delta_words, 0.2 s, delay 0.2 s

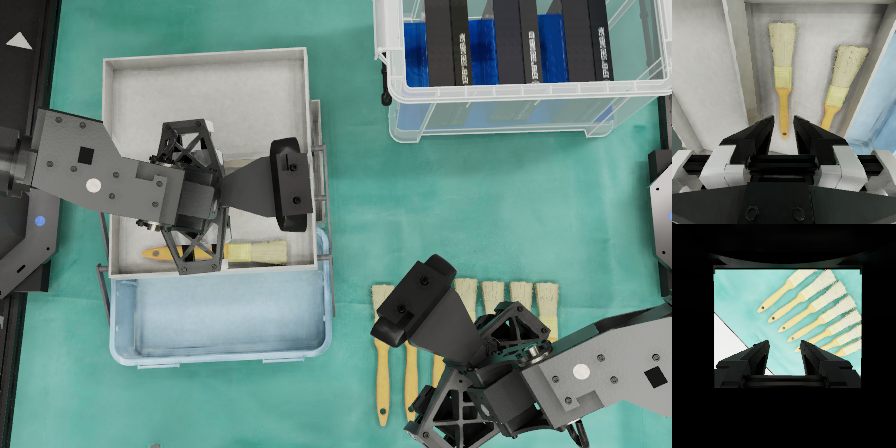R 98 656 -37, -21 98 -3, 64 16 75, 39. L -160 687 158, -3 98 20, 10 21 -97, 24. Camera 799, -2 98 18, 100 2 0

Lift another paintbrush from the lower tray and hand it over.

R left 59 up 12 away 12 tipaway 3 ccw 11 tipleft 5 open 1 L left 1 down 12 away 3 tipaway 0 close 1
